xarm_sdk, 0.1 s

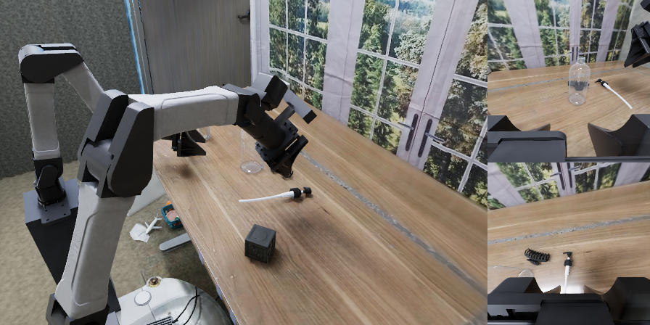R 509 -105 138, 69 0 -73, -11 -99 -12, 45. L 429 187 67, 90 -40 -18, -40 -91 3, 74. Camera 97 -627 603, 42 71 -56, 86 -51 0
right.set_servo_cartesian([509.1, -105.3, 138.3, -171.0, -42.6, -12.8])
right.set_gripper_position(519)
left.set_servo_cartesian([428.8, 187.4, 66.7, 169.4, -79.5, -13.3])
left.set_gripper_position(850)

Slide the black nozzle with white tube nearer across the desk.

right.set_servo_cartesian([518.1, -94.1, 100.7, -173.3, -36.7, -14.5])
right.set_gripper_position(518)
left.set_servo_cartesian([434.0, 172.5, 56.4, 169.8, -85.3, -18.5])
